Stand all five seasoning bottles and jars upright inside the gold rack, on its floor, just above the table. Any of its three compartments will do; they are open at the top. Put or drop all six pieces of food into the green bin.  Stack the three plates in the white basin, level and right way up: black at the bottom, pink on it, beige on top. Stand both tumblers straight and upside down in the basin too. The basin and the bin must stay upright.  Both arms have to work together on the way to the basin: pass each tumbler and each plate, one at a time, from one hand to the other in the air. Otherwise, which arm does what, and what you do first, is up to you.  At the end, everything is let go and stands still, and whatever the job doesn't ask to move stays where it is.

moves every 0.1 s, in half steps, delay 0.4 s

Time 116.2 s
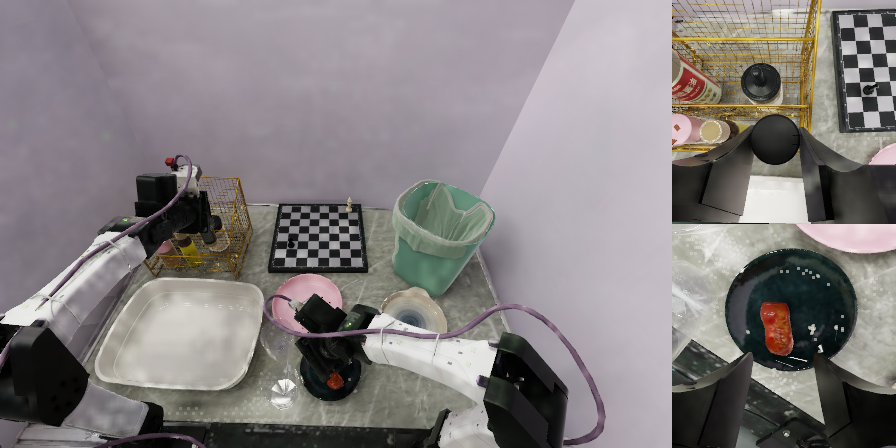C546 R503684313470593523574507566059 L423638395499552585600502500039

R509514490497496495500 L492500499
R509514490497496495500 L492500499
R509514490497496495500 L492498499
R509514490497496495500 L492498499
R509514490497496495500 L492500499
R508514490497496495500 L492500499
R505510491 L492500499
R502506494 L492500499
L492500499
L494498500
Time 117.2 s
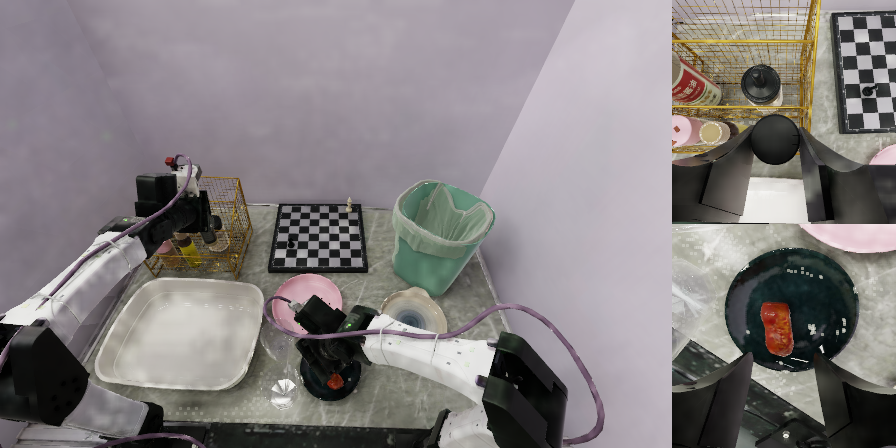C546 R504685312471593522574507567059 L423638396500552586600502499039

L496494499
L500490500
L503492499
L501492498
L501492498
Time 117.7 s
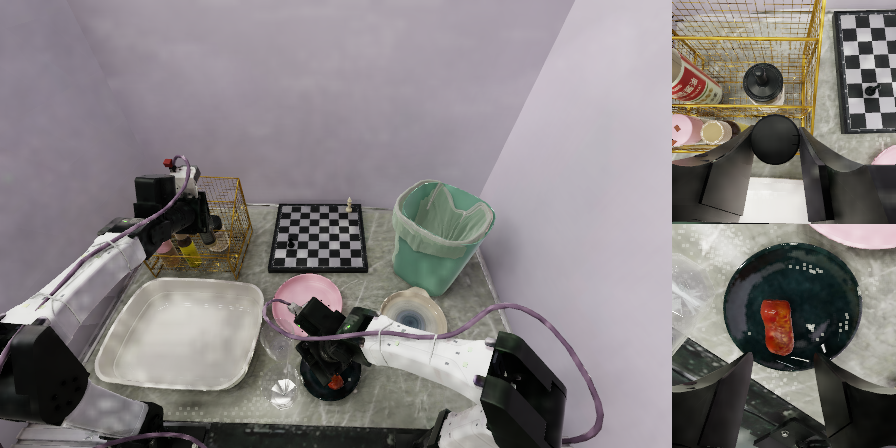C546 R504685312472593522573506568059 L422639396499552586600501500039

L501492498
L501492498
L501492498
L501492498
L501516504491510508490
L499540508482516517490
L499556510479516518490
L498562508482514517490
L497564501487510513490
L498568499495506509490
L498584499496504505490
